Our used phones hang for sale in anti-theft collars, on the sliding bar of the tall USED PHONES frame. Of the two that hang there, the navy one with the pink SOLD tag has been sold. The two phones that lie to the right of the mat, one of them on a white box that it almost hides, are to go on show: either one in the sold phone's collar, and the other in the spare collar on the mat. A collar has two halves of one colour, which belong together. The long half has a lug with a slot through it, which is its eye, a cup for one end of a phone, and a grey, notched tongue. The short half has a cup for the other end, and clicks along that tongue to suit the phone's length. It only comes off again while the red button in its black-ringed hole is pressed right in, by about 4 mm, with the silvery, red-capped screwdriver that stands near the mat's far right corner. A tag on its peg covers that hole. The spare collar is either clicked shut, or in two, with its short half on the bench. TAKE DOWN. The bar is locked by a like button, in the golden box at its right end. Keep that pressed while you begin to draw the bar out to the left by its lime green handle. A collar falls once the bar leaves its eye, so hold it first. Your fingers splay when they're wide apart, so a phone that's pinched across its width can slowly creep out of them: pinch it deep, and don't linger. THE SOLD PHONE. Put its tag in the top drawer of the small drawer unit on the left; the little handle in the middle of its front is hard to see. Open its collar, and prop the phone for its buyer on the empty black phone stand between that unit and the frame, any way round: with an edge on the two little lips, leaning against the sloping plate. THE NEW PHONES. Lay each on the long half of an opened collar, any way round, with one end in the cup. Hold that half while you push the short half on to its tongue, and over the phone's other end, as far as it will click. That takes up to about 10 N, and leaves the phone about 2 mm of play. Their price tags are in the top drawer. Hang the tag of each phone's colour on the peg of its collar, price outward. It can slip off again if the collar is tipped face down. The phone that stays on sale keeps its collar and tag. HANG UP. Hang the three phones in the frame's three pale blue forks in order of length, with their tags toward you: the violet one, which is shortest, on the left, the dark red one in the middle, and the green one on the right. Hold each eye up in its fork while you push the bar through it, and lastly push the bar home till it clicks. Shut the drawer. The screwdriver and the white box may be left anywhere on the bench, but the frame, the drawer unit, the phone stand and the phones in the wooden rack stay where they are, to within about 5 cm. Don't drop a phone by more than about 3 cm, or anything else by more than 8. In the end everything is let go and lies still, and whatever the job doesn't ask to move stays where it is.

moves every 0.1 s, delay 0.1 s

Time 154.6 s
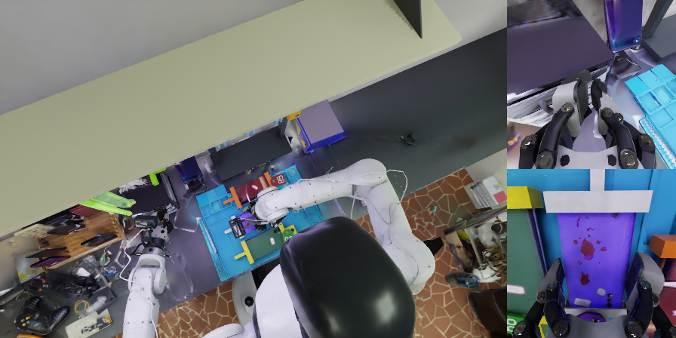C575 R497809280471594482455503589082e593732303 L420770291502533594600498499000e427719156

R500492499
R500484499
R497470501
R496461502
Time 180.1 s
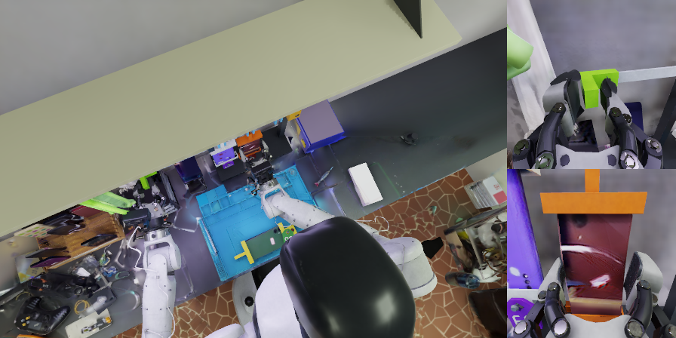C575 R499758350457464583589496545080e594769258 L418720303477472593597499523022e435738164

R500501498
R499499498
R499499498
hold
hold
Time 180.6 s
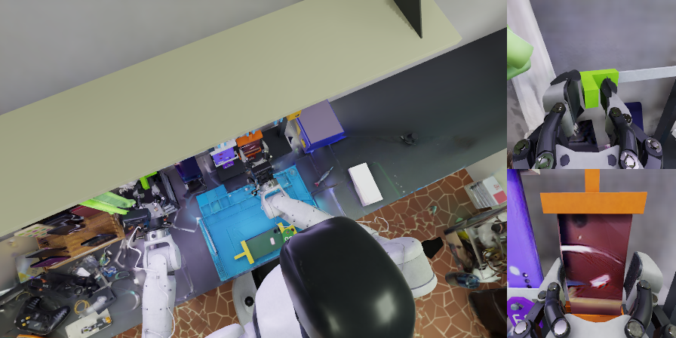C575 R499758350457465583589496545080e594769257 L418720303477472593597499523022e435738164

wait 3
R500498500
R501497500500499500490
R501496500
R502497500500499499490
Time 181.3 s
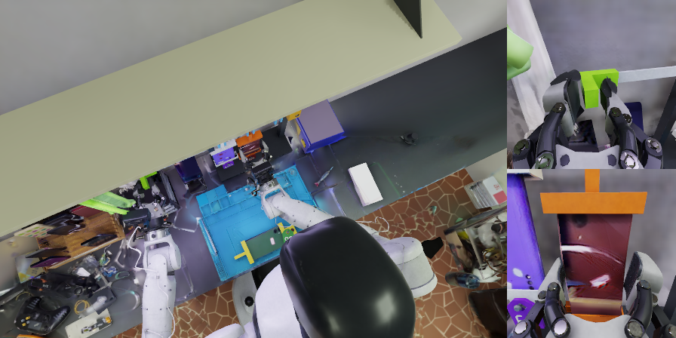C575 R499757349456464582589496546080e594769257 L418720303477472593597499523022e435738164

R501498500
R501498500e500501494
R500498500e498502493
R502497502
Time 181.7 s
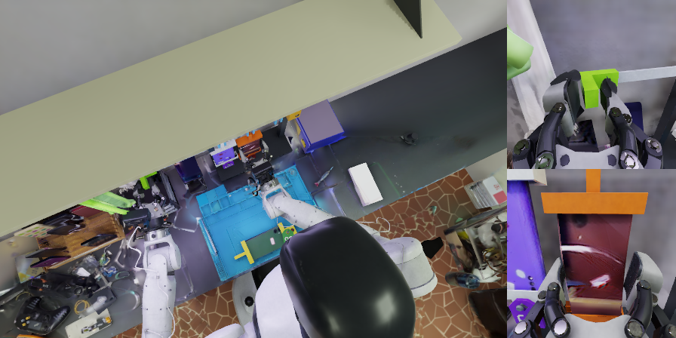C575 R498756349455464582588495547080e595769257 L418720303477472593597499523022e435738164

R502496502
R502496502
R502496502
R502496502
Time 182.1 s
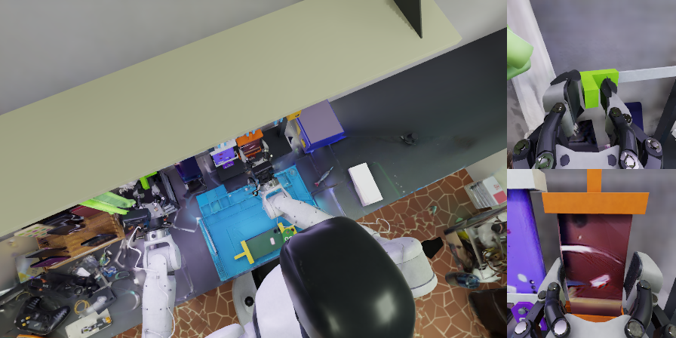C575 R499754349455465582588496547080e595769256 L418720303477472593597499523022e435738164

R501496501
R501496501e498501494
R501496501e497501494
R502497502
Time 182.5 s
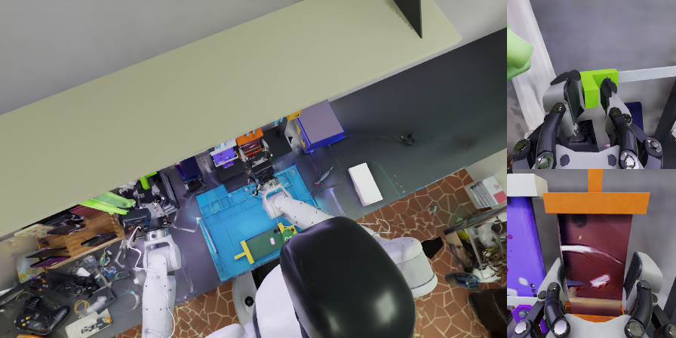C575 R499753349455464582588495547080e595769256 L418720303477472593597499523022e435738164

R501497502
R501495502
R501495502
R501495502
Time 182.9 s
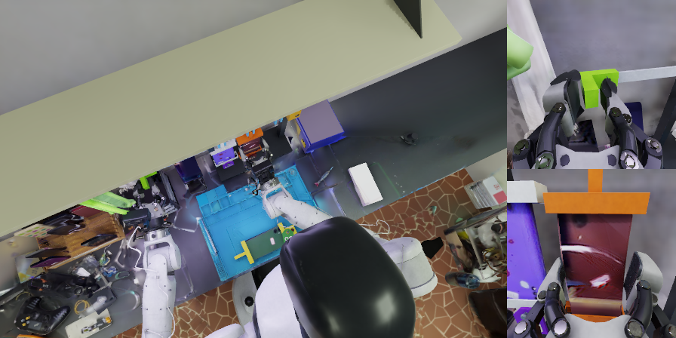C575 R499752349455465582588496547080e595769255 L418720303477472593597499523022e435738164

R501495502
R501494502
R501494501e498501496
R501496501e498501495
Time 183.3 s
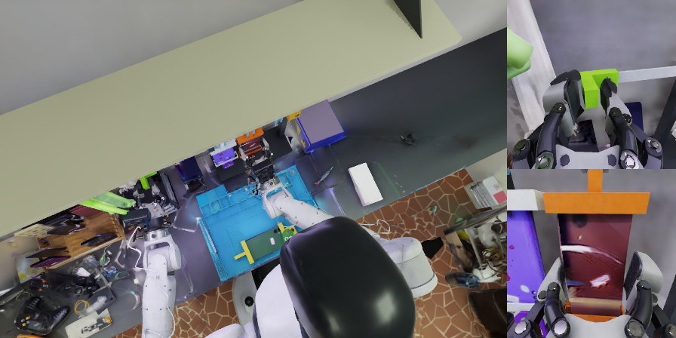C575 R499750349455465582588495547080e595769255 L418720303477472593597499523022e435738164

R502499502
R501501502
hold
hold
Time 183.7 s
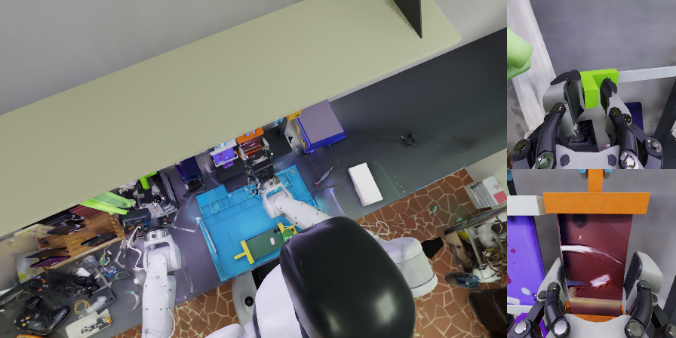C575 R499749349455465582589495546080e594769254 L417720303477472593597499523022e435738164

R501501502
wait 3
L502500501
L504500502
L506500503
L507500503
L507500503
L505500502
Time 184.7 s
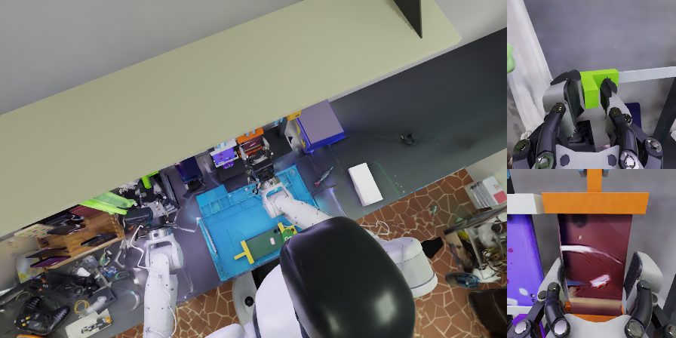C575 R499749349455465582589495546080e594769254 L419720304477472593597499523022e435739165

L505500502
L506500503
L507500503
L505500502
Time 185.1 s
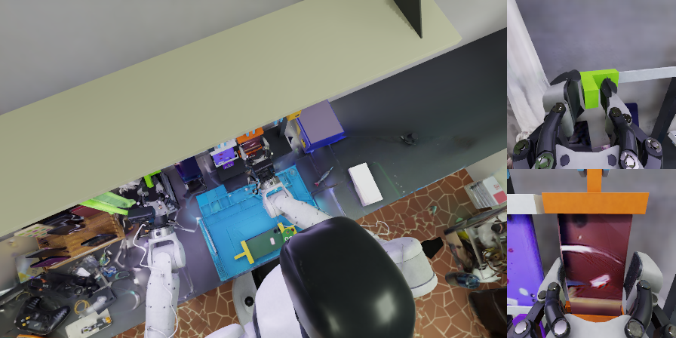C575 R499749349455465582589495546080e594769254 L421720305477472593597499523022e436739166

L505500502
L506500502
L507500503
L505500502
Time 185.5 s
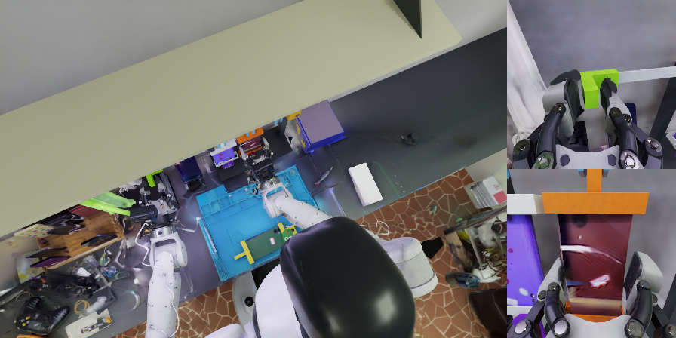C575 R499749349455465582589495546080e594769254 L422720306477472593597499524022e436740166

L505500502
L506500502
L507500503
L506500502
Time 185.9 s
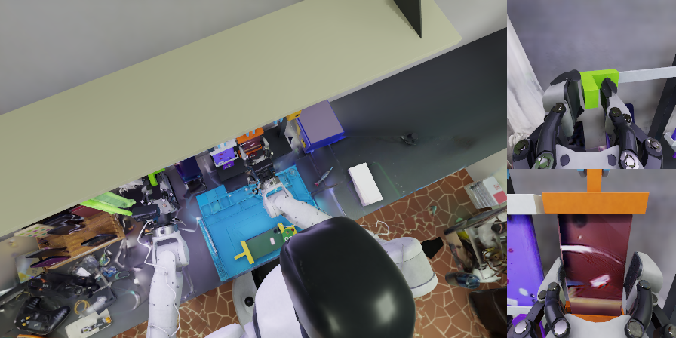C575 R499749349455465582589495546080e594769254 L424720306477472593597499524022e436741167

L505500502
L506500502
L505500502
L503500501
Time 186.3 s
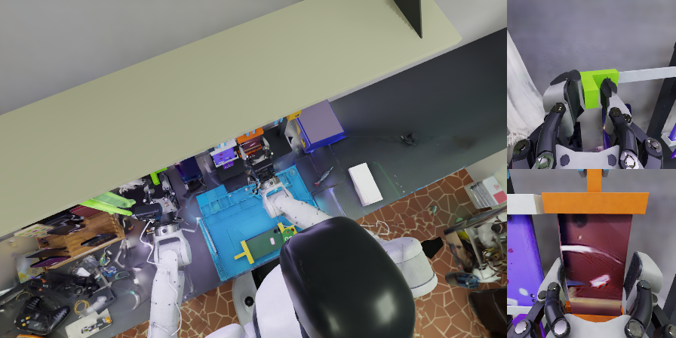C575 R499749349455465582589495546080e594769254 L425720307477472593597499524022e436741168

hold
hold
hold
R500500500500500500514 L508500503
R500500500500500500508 L515500506
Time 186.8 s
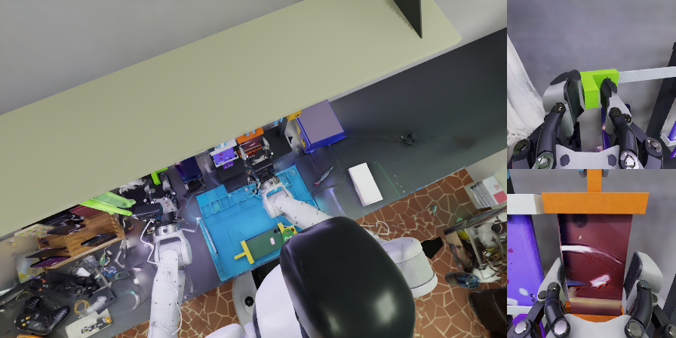C575 R499749349455465582589495546081e594769254 L426720307477472593597499524022e437742168

L527500512
R500502499 L537500516
R502502494 L533499514
R505502489 L524499510e511513512
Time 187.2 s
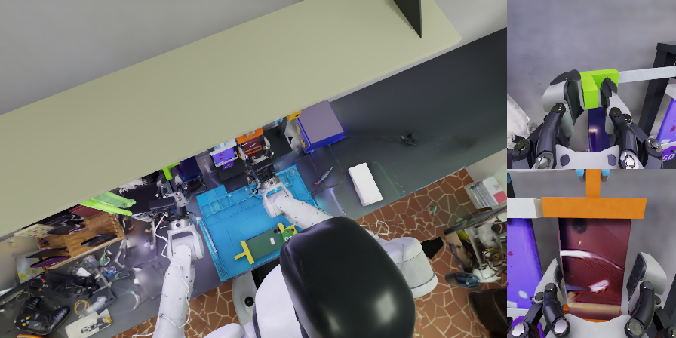C575 R499748349456464582589496546088e595770254 L436720312477472593597499524022e439746173

R509504477499499499500 L512500505e508509506
R513506467498498498500 L504500502
R511511463495493496500e530502474 L501500500
R508515465493488495500e535499478
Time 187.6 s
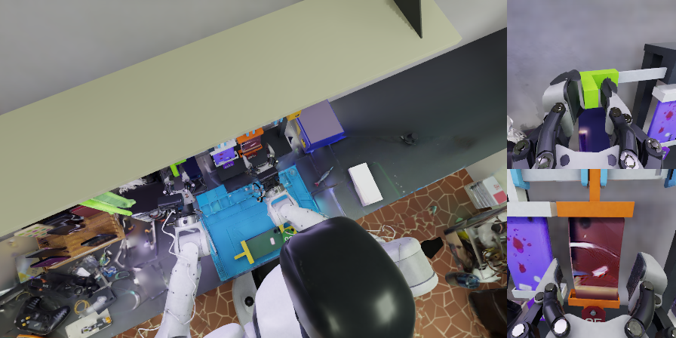C575 R503749340453466581587495549088e602770249 L440720314477473593597499524023e441749176

R508519466490485493500
R506521466488482491500
R505523461488480487500
R506525457489478482500
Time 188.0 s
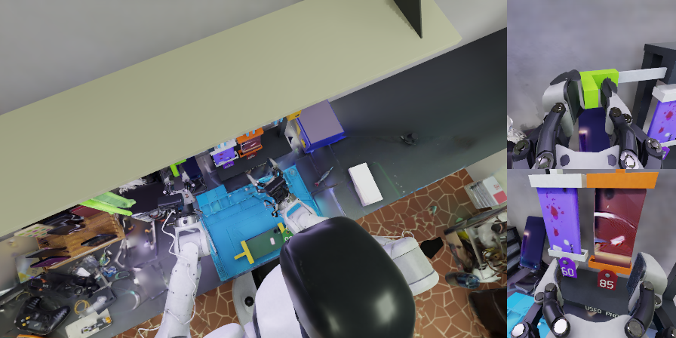C575 R503757326432484571573494568088e618767245 L440720314477473593597499524023e441749176

R506524456492479478500
R506522458494481476500
R505522458495481476500
R505520459497481476500
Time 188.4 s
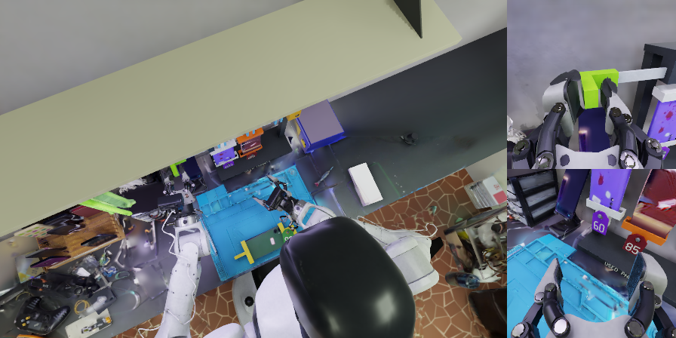C575 R504768308414518548546485588088e634760251 L440720314477473593597499524023e441749176

R505520460497481476500e505493516
R504519460496481476500e495499515
R505518462496482476504
R503517462497482476500
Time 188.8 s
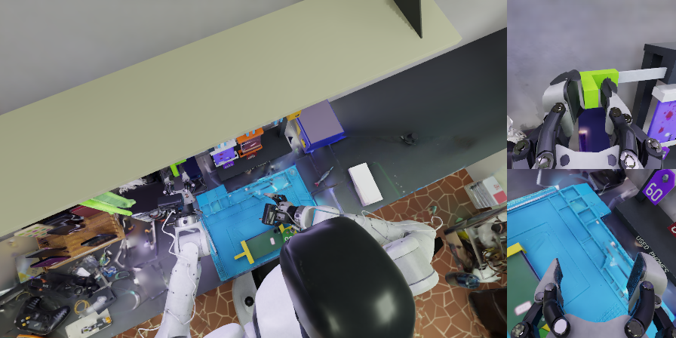C575 R506781289419556518508480598088e633758259 L440720314477473593597499524023e441749176

R503518461497481476505
R502517461497481477500
R503518463497482477500
R502519463496482477500
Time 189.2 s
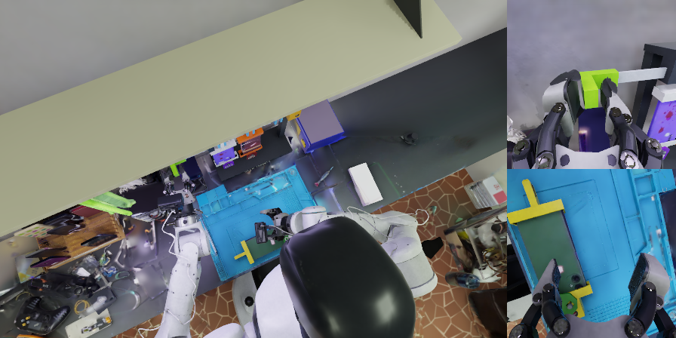C575 R508789273439579498479487597093e622760268 L440720314477473593597499524023e441749176

R501516469497485481500
R501513476499488485500e468467563
R504511487501490487500e473466553
R504509492501492489500
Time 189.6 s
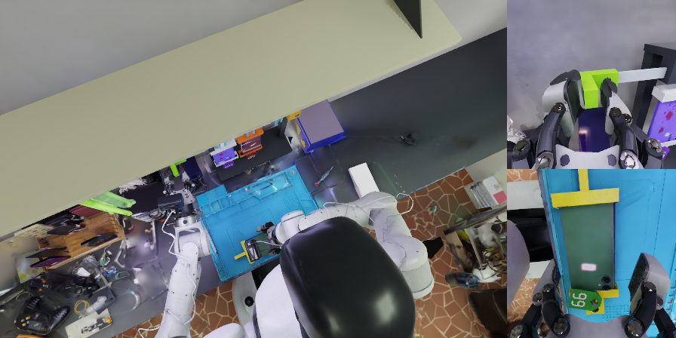C575 R509797259466592482457501590093e607755284 L440720314477473593597499524023e441749176

R501505496501496495500
R500502500
Re499496504
R502502500
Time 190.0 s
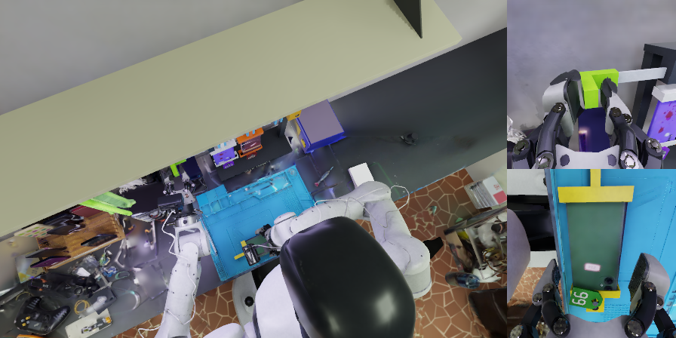C575 R509797257470594482454502589093e602751289 L440720314477473593597499524023e441749176

R502502500
R502501500
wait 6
R496506498
R493513497
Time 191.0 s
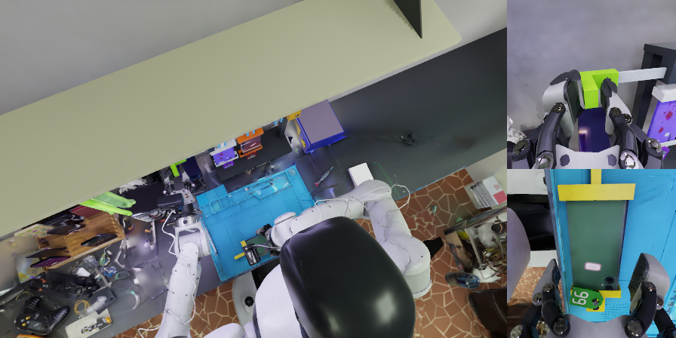C575 R510798257470594482454502589093e602750290 L440720314477473593597499523023e441749176

R494520496e493495506
R496524495499499499500e494492508
R499522500
R499518501
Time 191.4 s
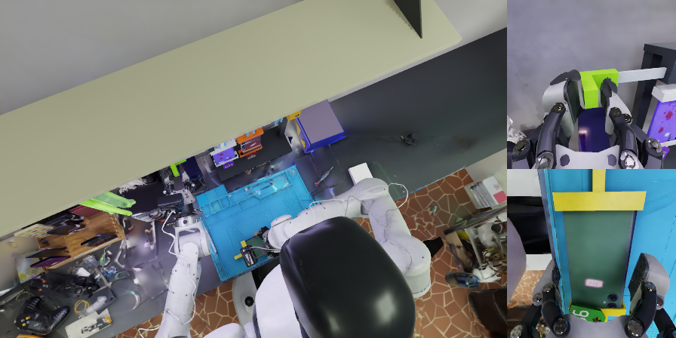C575 R508806256471594481454503589093e601748292 L440720314477473593597499523023e441749176

R500510500e497493507
R501505499e496489510
R500501502501500500473
R499500502501500500473
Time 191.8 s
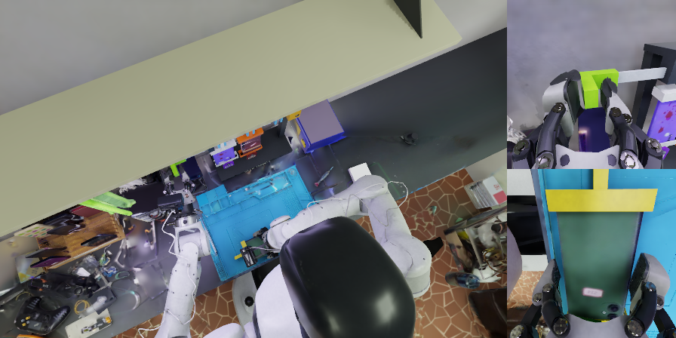C575 R507809256471594481454503589091e600746293 L440720314477473593597499523023e441749176

R500500501500500500479
R500500501500500500479
R500500500500500500479
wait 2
R499494500
R499489500
R498473500
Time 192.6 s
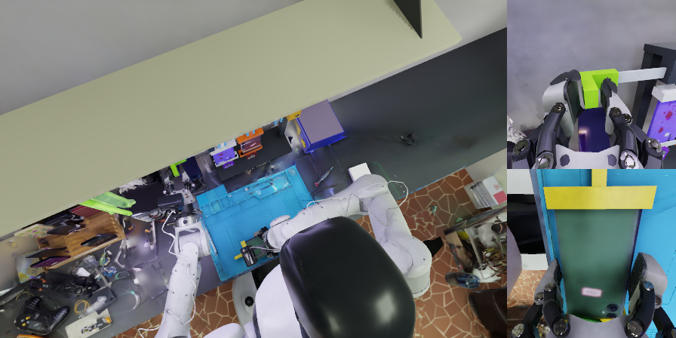C575 R508808256472594481454504589088e599744295 L440720314477473593597499523023e441749176

R498460500e490478517
R495464500e489475519
R496475502
R499488500
